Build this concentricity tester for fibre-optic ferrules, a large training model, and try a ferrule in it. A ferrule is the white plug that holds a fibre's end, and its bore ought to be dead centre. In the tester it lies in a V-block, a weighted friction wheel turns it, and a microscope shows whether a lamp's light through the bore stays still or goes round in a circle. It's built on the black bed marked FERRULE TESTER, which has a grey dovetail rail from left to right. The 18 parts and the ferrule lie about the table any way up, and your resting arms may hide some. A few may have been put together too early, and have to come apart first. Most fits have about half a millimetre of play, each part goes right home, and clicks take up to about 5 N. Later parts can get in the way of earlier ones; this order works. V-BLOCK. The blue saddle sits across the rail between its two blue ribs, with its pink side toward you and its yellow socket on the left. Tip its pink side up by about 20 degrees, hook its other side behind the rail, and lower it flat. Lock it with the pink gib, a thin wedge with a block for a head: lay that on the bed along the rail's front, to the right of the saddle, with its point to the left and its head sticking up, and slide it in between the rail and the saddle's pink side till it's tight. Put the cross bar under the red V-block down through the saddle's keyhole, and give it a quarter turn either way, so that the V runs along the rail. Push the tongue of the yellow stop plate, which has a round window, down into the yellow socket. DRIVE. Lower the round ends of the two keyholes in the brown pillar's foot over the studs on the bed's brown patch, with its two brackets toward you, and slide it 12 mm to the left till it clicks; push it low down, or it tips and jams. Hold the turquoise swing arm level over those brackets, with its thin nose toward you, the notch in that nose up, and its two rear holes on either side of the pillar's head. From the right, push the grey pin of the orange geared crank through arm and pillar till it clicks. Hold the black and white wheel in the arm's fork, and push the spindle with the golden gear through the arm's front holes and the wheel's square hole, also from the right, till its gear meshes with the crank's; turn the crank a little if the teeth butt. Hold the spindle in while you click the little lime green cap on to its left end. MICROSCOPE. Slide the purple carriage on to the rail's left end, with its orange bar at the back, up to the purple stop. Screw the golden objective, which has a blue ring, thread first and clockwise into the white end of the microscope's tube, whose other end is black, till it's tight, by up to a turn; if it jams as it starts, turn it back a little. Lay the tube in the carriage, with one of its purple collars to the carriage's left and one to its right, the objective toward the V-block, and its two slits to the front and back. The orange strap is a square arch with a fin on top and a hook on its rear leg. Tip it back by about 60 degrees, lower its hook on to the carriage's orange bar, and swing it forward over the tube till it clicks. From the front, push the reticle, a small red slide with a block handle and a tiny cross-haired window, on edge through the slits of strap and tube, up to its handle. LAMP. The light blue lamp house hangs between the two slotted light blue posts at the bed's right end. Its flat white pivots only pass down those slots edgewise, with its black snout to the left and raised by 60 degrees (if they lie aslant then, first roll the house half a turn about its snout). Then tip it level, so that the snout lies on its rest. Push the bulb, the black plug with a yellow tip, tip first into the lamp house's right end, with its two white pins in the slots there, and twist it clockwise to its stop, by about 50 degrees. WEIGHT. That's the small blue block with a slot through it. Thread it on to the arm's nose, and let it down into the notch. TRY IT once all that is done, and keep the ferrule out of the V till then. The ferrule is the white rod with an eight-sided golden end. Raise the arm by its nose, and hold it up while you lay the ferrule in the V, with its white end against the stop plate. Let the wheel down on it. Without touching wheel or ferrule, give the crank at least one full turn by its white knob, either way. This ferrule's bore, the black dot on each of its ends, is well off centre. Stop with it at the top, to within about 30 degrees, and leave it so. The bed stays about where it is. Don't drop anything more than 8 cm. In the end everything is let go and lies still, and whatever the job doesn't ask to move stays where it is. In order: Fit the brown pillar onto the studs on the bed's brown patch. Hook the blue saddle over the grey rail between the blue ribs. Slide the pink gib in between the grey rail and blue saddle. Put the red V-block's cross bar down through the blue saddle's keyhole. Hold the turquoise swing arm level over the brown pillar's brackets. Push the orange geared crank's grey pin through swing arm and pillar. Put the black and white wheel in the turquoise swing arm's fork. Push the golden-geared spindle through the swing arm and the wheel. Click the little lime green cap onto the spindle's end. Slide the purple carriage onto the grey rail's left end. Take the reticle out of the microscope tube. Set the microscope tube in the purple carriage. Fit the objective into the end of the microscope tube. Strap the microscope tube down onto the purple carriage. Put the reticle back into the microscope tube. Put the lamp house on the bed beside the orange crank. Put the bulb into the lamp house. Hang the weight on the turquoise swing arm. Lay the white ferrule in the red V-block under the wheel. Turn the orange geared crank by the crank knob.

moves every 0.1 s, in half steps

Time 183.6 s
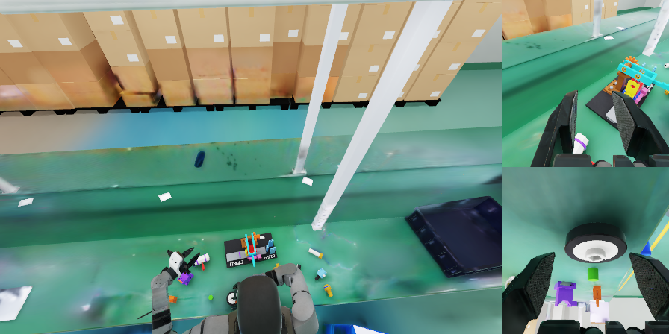C549 R479781292450586504493501400071e541729304 L443728328558523578580500440032e432724249

R497518496
R495514497
R494514499
R497512501e490490506
